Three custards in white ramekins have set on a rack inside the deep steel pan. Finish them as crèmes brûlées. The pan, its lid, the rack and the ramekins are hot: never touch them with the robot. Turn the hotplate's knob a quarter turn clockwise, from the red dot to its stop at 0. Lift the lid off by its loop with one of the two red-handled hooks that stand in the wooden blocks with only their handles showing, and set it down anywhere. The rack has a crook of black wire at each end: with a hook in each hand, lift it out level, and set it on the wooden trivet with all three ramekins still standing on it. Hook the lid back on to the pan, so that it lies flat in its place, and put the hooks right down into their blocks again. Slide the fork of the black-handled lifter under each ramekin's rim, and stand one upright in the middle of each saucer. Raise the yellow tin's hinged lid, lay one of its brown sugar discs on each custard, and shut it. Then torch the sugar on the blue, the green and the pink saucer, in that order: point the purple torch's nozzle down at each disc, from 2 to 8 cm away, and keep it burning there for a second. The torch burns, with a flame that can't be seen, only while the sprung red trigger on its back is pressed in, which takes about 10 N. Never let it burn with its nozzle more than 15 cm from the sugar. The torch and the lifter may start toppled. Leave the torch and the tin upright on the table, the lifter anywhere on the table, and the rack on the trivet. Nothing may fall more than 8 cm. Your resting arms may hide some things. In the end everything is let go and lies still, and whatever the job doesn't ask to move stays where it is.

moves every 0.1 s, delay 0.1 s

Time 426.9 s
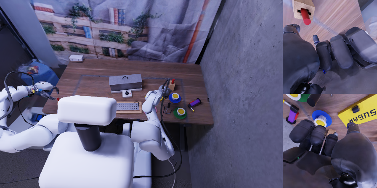C554 R541744433502598517414511451038e532725317 L332737423492600505517497598038e332678317

R480543514500518504500e429505519
R485531510500512503500e441500511
R495517503500507502500
R501508499
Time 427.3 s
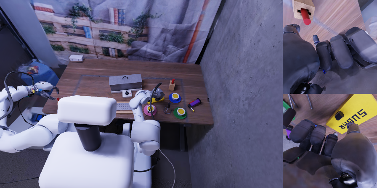C554 R533758439500598519404506471038e508727326 L332737423492600505517497598038e332678317

R504500500
R503500500
R502500500
R502500500
R502500500
R502500500
R502500500
R502500500
hold
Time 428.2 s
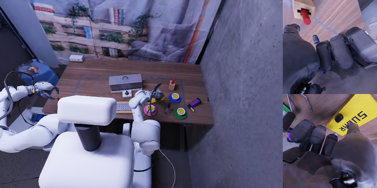C554 R534759439501598519404506473038e506727326 L332737423492600505517497598038e332678317

hold
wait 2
R501504499
R502508498
R503517496e491501491
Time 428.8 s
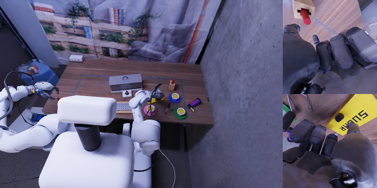C554 R534759439501598519404506473038e506727326 L332737423492600505517497598038e332678317

R504524495e490501489
R502526494
R503523496
R501516499
